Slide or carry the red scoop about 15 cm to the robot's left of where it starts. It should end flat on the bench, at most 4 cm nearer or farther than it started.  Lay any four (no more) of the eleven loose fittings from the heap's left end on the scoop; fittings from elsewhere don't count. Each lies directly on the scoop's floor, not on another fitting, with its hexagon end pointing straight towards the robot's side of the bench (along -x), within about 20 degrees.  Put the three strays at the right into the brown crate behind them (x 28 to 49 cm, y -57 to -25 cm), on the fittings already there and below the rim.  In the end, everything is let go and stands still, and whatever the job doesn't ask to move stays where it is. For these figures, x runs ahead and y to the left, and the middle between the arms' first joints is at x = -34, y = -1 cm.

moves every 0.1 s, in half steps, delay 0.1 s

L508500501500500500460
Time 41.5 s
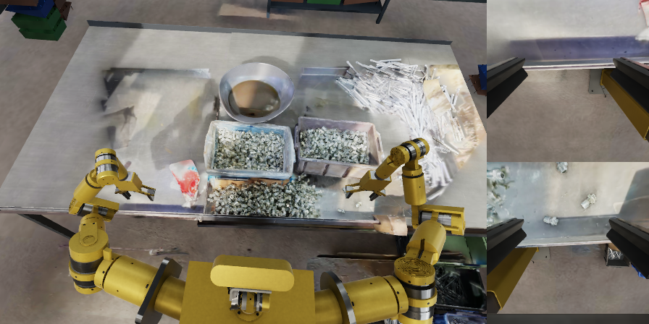C561 R626803369500600500600500490091e658750328 L386802369501600501600499492091e348756345

L515498504500500500460
L550498515500502500460e517474526
L583498523500502500465e537466542
L606496532500504502482
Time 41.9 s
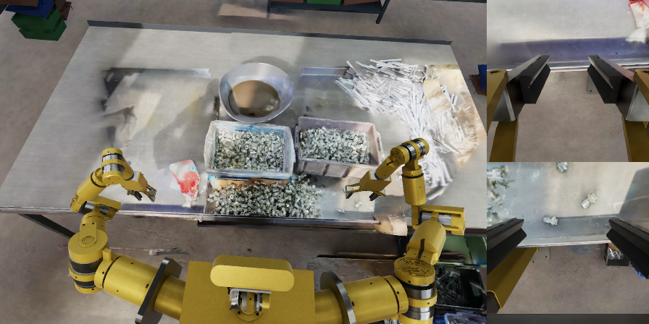C561 R626803369500600500600500490091e658751328 L394803370501600500600499491040e351754348

L629496536500506500493
L641506537500506500500e604476553
L641516537500506500500e603474543
L627540534500506502500
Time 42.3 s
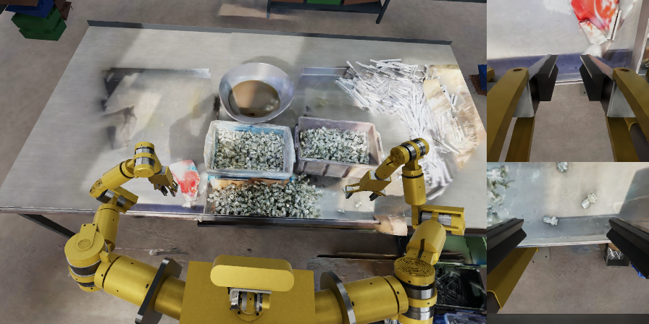C561 R626803369500600500600500490091e658751328 L419805377501600500599499488027e369750358

L622562529500506500500
L584568517
L549566507
L518544502
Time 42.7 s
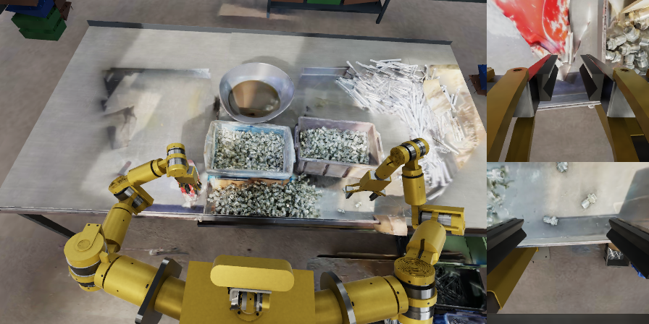C561 R626803369500600500600500490091e658751328 L441816383501600501599499485027e384751360

L504522498
L498506500
hold
hold
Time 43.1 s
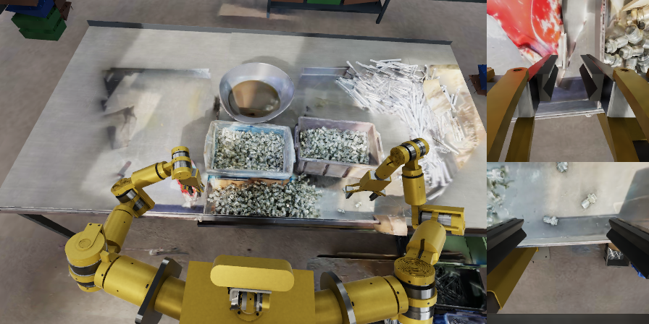C561 R626803369500600500600500490091e658751328 L442821383501600501599499485027e385753359

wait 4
L501506506500502500500
L499510510
L497512510498502502500
L495514511
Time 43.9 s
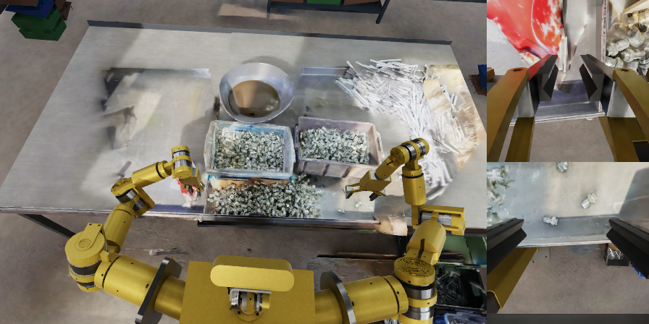C561 R626803369500600500600500490091e658751328 L442822384501600500599499484027e385753359

L497514510500502500500
L497514506
L496516504
L498518502
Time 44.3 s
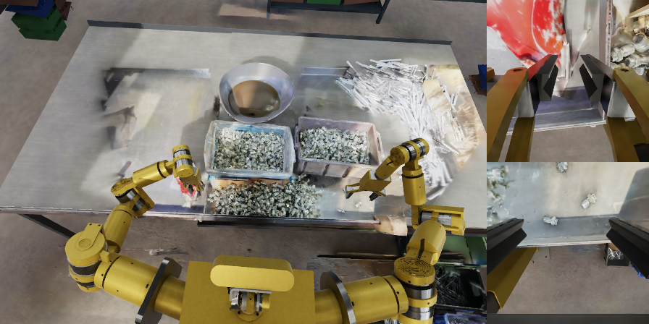C561 R626803369500600500600500490091e658751328 L442825386501600500598499482027e385754359

L498516500
L498514498
L500514498
L500512500
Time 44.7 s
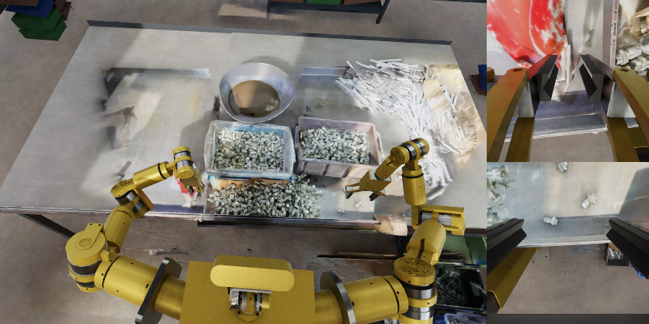C561 R626803369500600500600500490091e658751328 L442828386501600500598499483027e385755358

L500506500
hold
hold
hold
L498500500500500502473
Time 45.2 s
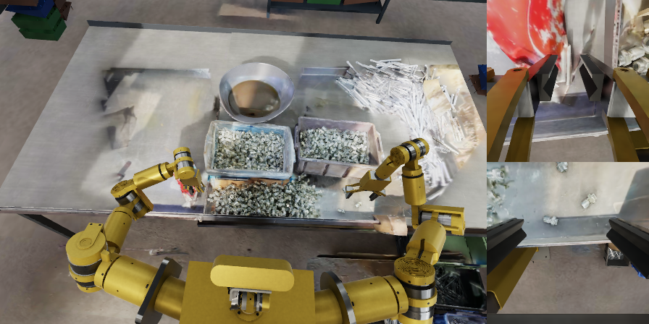C561 R626803369500600500600500490091e658751328 L442829386500600500598500483027e385755358

L500500500500500502473
L500500500500500500484
L500500500500500500495
L498502500500500500495
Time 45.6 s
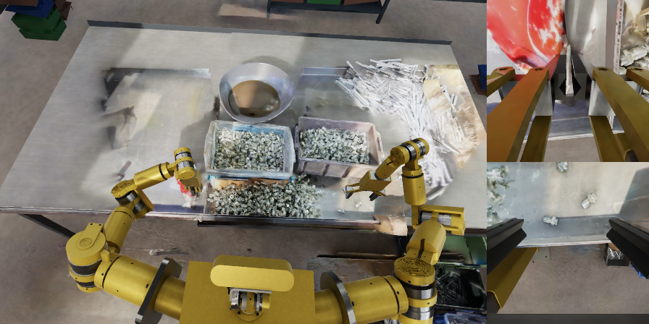C561 R626803369500600500600500490091e658751328 L441829386500600500598500483006e385755358

L500500500500500500495
L496496500
L490492501
L464494504
L442496504
L417498509
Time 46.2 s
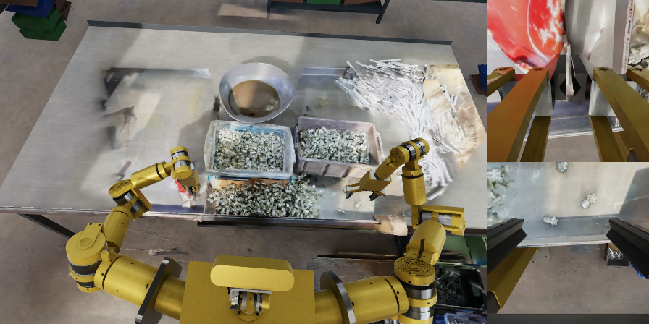C561 R626803369500600500600500490091e658751328 L437828387500600500598500482006e381755357

L400502509
L390502510
L390502508
L406502508
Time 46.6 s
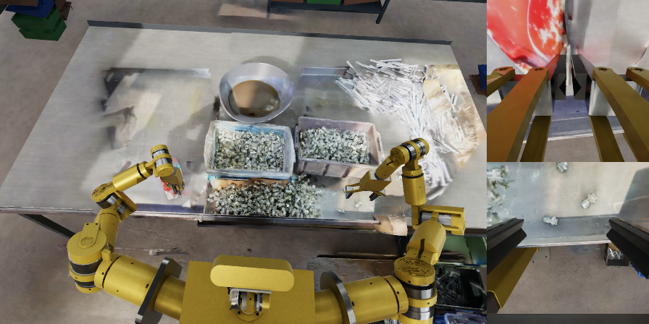C561 R626803369500600500600500490091e658751328 L417828389500600500598500482006e366755354

L420504507
L450508504
L474510501
L490506499
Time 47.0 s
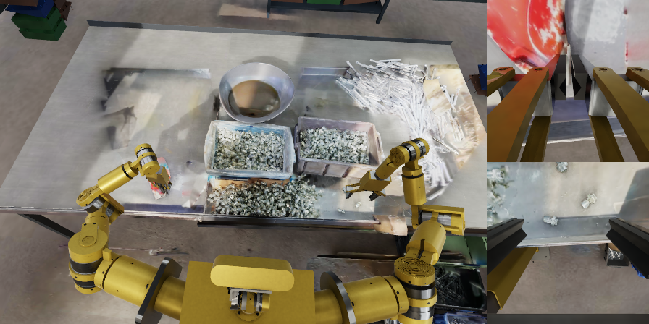C561 R626803369500600500600500490091e658751328 L404829390499600500598501483006e355754350

L496502498
hold
hold
hold
R498502498500502500460 L500488500500500500540
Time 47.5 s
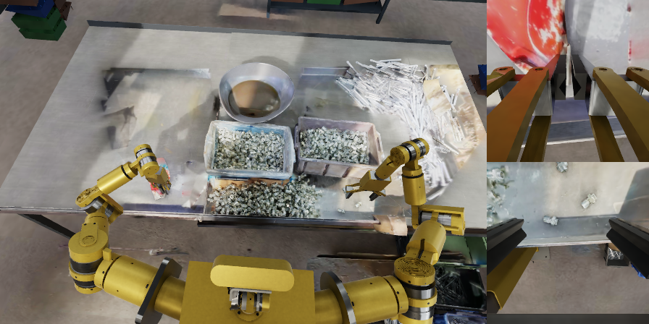C561 R626803369500600500600500490091e658751328 L404830389499600500598501483006e355754349

R494504497500504500460 L502474500500500500540
R480514484500510500464 L523444493500502500540
R469524473500514500483e509504489 L547422487500504500540
R460540466500518500500e508510485 L592442476502506498540
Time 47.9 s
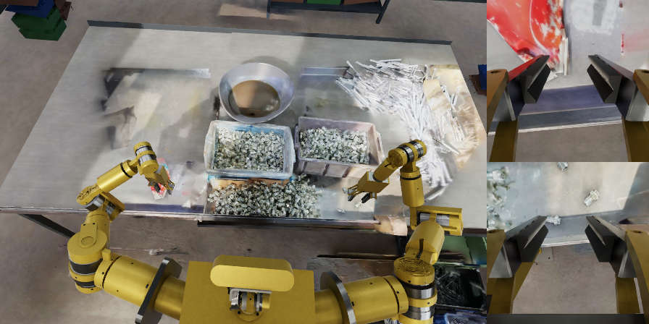C561 R623805367499600500599501484046e657753328 L405823387498600498598502482051e358753352

R463546460500522496500 L623470462502508498534
R462552464498518498500 L639488450502512498518
R465552472498514500500e500522484 L645496448502512498506
R480544482498508500500e514504484 L647500445500512498500
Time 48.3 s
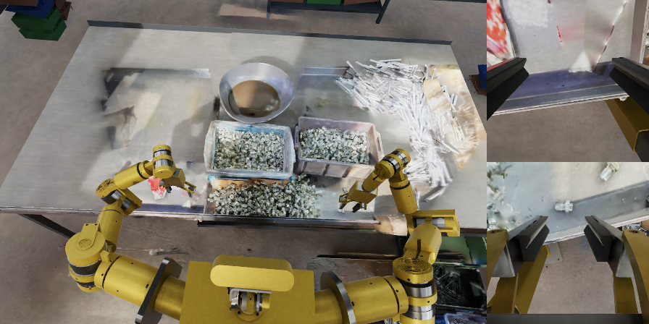C561 R615814360500600501595500469044e657757325 L429817379500600499598500478090e375752358

R499532490 L647498445500512500500
R502518496 L633496449500510500500
R502510496 L620496455500508498500
R500504498 L577504469500506498500
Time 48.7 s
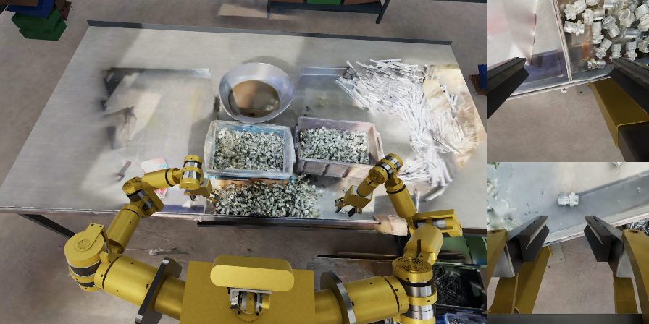C561 R613820359500600500595500467044e658758322 L457817369500600499596500472090e397752360

Re512486501 L542512483
Re514482500 L515518494
R506498501 L504522498
L500514498
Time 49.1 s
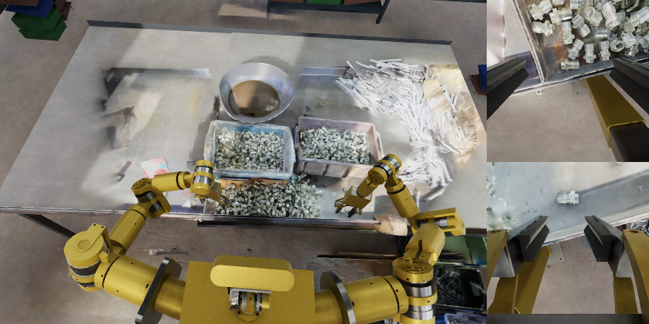C561 R613820358500600500595500468044e660756322 L465819366501600500596499471090e405752359

L500506498
hold
hold
hold
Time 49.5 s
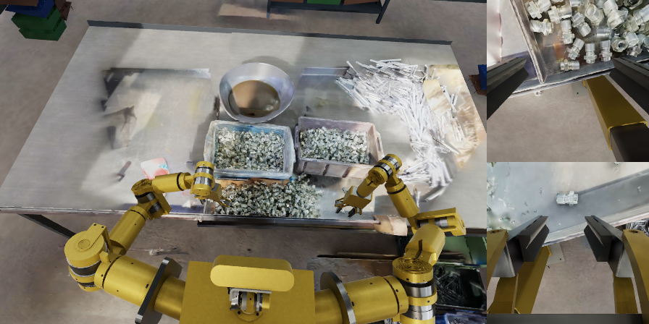C561 R614820358501600500595499468044e660756322 L465820366501600500596499471090e405752358

hold
hold
hold
L495490507500494500460
L489478513500488500460
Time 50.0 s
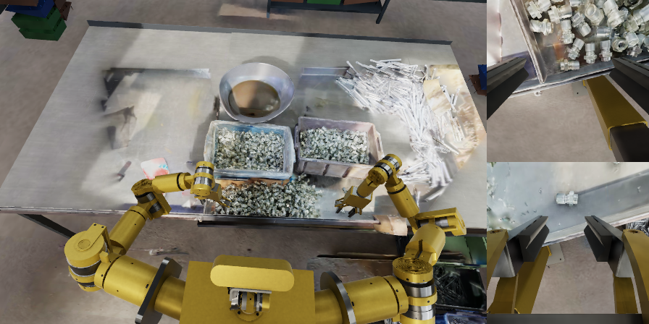C561 R614820358501600500595499468044e660756322 L465820366500600500596499471086e404752358

L479478528500476500460
L472482539502466502460
L479500528502478502460
L491514513500492500468
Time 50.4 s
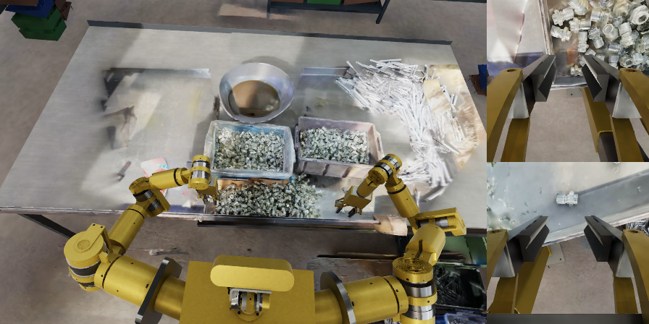C561 R614820358501600500595499468044e660756322 L461817371500600500599500488023e402751359

L496520504500496500487
L498518502
L498510498
hold
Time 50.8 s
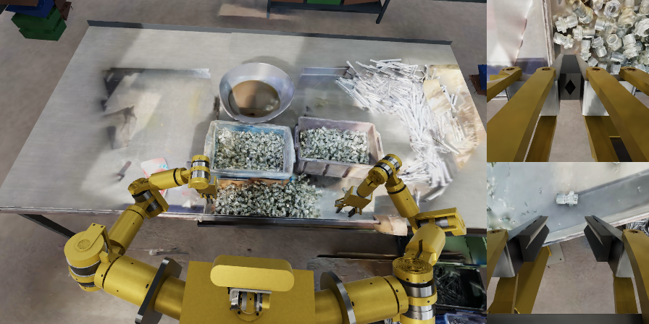C561 R614820358501600500595499468044e660756322 L460819373500600500600500491000e401752359

hold
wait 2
L499500510
L500500520
L499504528
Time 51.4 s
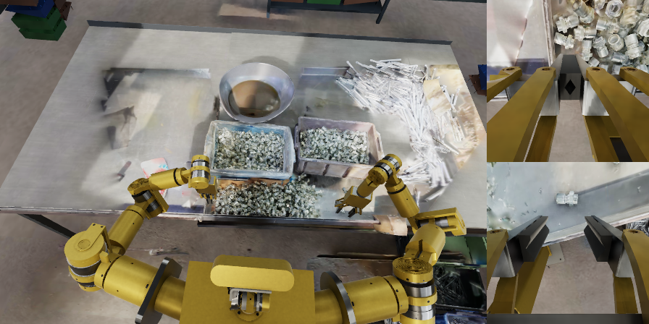C561 R614820358501600500595499468044e660756322 L460820373500600500600500491000e401752359

L499506530498500498500
L498520518
L499532508
L498528500
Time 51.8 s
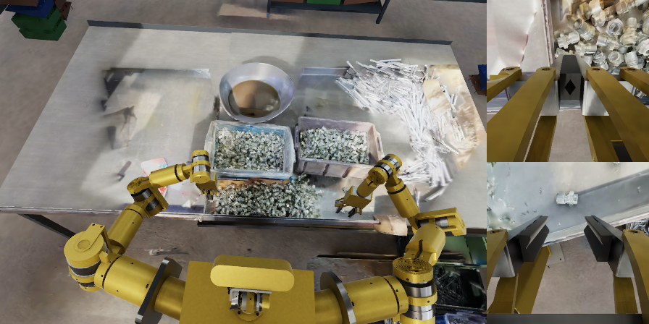C561 R614820358501600500595499468044e660756322 L460823379501600500600499491000e400752359

L498520498
L500510498
hold
hold
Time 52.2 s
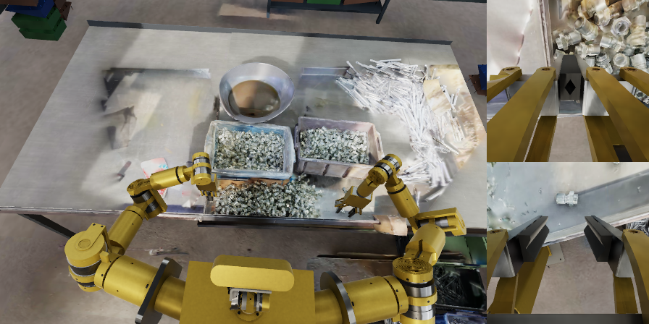C561 R614820358501600500595499468044e660756322 L460826378501600499600499491000e400753358

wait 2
L500502500
hold
L500502500
L500504500
L500504500
L498504500
L500504500
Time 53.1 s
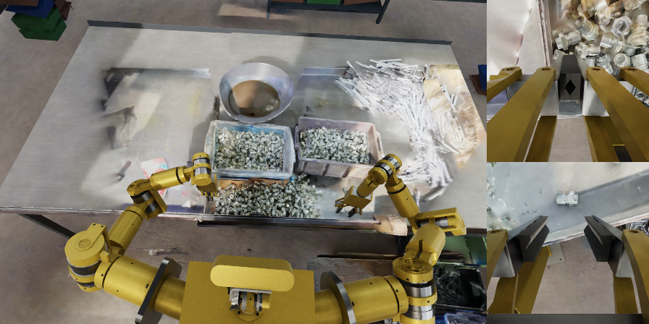C561 R614820358501600500595499468044e660756322 L460827378501600499600499491000e400754358

L500506496
L499504492
L499504490
L499504492
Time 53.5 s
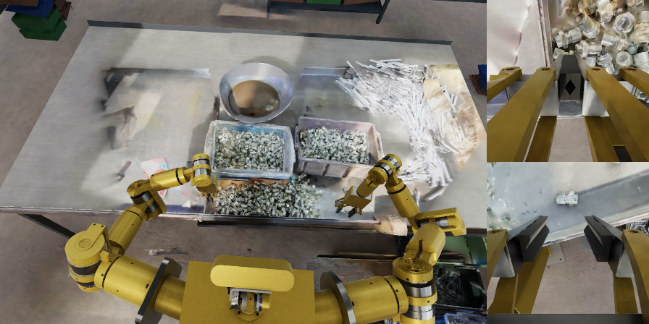C561 R614820358501600500595499468044e660756322 L460828377501600499600499491000e400754358

L499504494
L499504494
L499504494
L497502494
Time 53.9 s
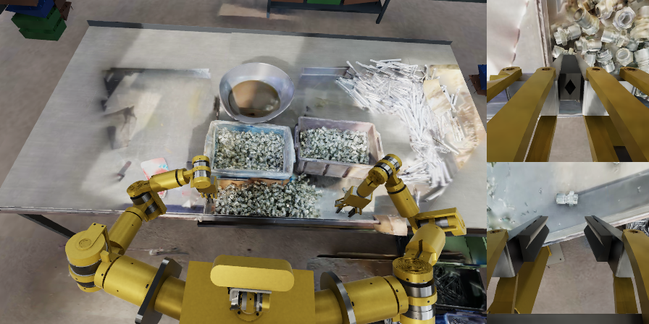C561 R614820358501600500595499468044e660756322 L460828377501600500600499491000e399755358

L497502494
L499502494
L500502496
L499502494
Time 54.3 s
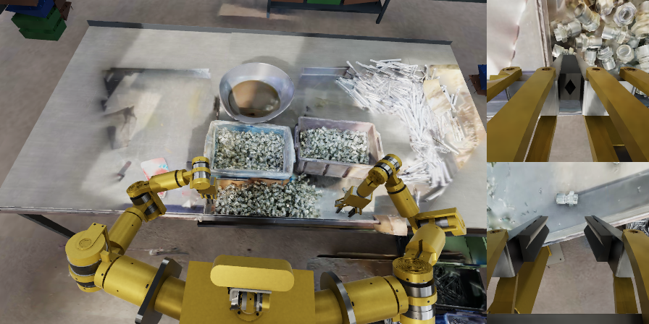C561 R614820358501600500595499468044e660756322 L460828376501600500600499491000e399755357

L499502494
L499502494
L497502494
L497502494
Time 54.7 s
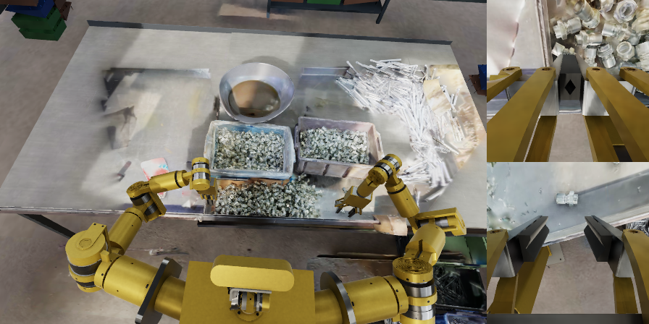C561 R614820358501600500595499468044e660756322 L460828375501600500600499491000e399756357

L499502494
L500502496
hold
hold
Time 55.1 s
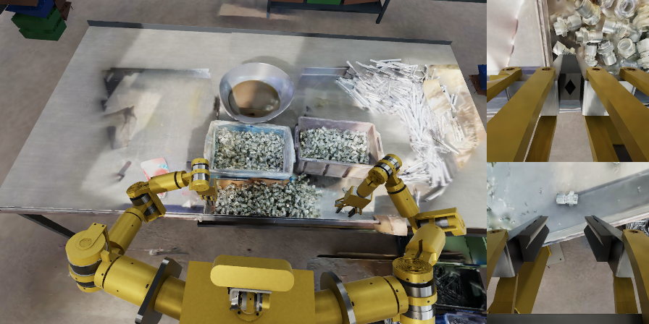C561 R614820358501600500595499468044e660756322 L460828374501600500600499491000e399756357

hold
L500500500
hold
L500498500
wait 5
L500490500500498500500
L500480500500494500500
L506456499500474500500
L510434499500458500500
L518448498502442498500
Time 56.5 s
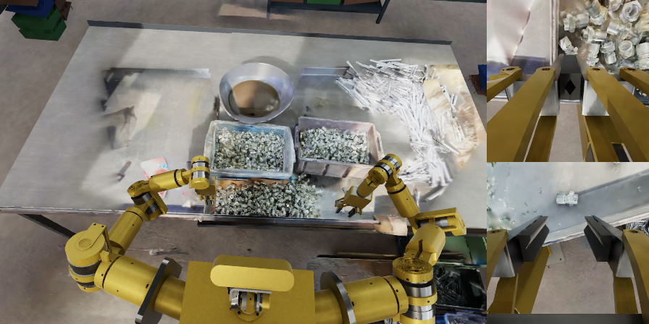C561 R614820358501600500595499468044e660756322 L459822373499600499600501506000e401755358

L520470498502428498500
L517488494500424500500
L517496494500424500500
L517500492500426500500
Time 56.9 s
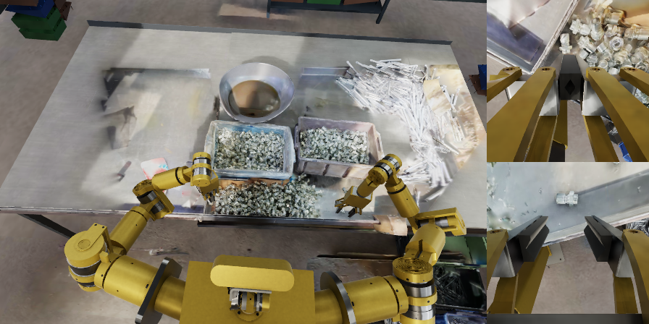C561 R614820358501600500595499468044e660756322 L462816373500600500582500557000e406753357

L517500492500428500500
L515508492500446500500
L511518493500462500500
L506520495500480500500
